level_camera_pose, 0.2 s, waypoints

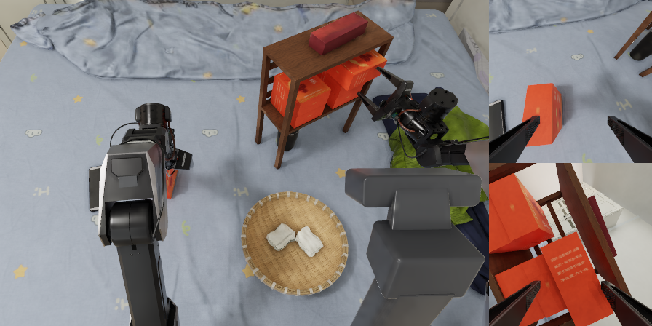R 340 567 606, -53 -1 85, 36 -91 21, 71. L -168 709 447, 7 91 40, 98 0 -18, 80. Camera 876, 2 85 53, 100 -2 0
R585642401447499585536409521071 L458677362507591540598500482080

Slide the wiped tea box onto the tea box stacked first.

R585642401447498585549418529072 L450676363505590543599500487081
